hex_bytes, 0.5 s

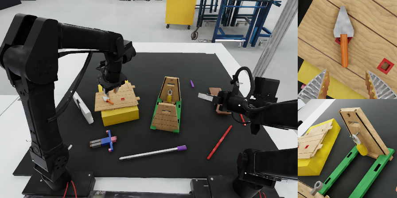R 225 395 478, -66 27 70, 72 49 49, 89. L -161 430 547, -23 96 17, 70 4 71, 33. Camera 563, 0 65 76, 100 0 0

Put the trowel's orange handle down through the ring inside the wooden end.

80080080080080080000A7F67D689A81B8097F6A34
